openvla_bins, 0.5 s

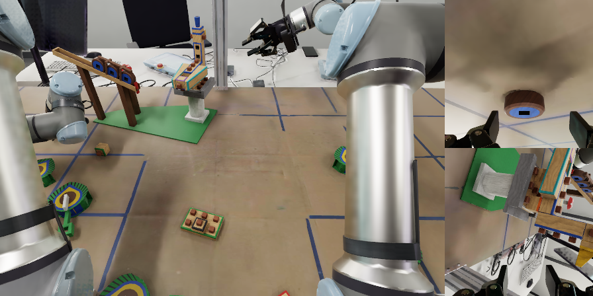R 92 -366 914, -86 30 41, -50 -52 -69, 43. L -619 -89 925, -60 30 74, -51 57 -64, 74. Camera 587, -1 -75 -67

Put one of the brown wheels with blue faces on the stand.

128 128 128 128 128 128 128 128 126 132 128 122 123 215
